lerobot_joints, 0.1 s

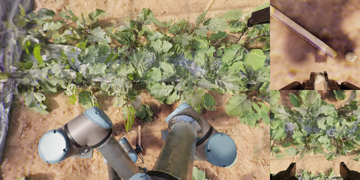R joints 45 -128 111 -95 -71 -42, 369 -358 1133, 48 -1 -88, -2 100 -2, 88. L joints 306 31 87 -208 -89 92, -146 26 55, 1 0 -100, -82 -57 -1, 19. Camera 75 3 1470, 25 1 -97, 2 -100 -1
{"right_j1.pos": 45.1, "right_j2.pos": -127.6, "right_j3.pos": 111.3, "right_j4.pos": -94.8, "right_j5.pos": -71.1, "right_j6.pos": -42.1, "right_grip.pos": 100, "left_j1.pos": 306.1, "left_j2.pos": 30.7, "left_j3.pos": 87.4, "left_j4.pos": -208.0, "left_j5.pos": -89.3, "left_j6.pos": 92.0, "left_grip.pos": 21}

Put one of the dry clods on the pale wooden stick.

{"right_j1.pos": 45.1, "right_j2.pos": -127.6, "right_j3.pos": 111.3, "right_j4.pos": -94.8, "right_j5.pos": -71.1, "right_j6.pos": -42.1, "right_grip.pos": 100, "left_j1.pos": 314.5, "left_j2.pos": 30.4, "left_j3.pos": 86.9, "left_j4.pos": -207.5, "left_j5.pos": -89.6, "left_j6.pos": 88.7, "left_grip.pos": 0}
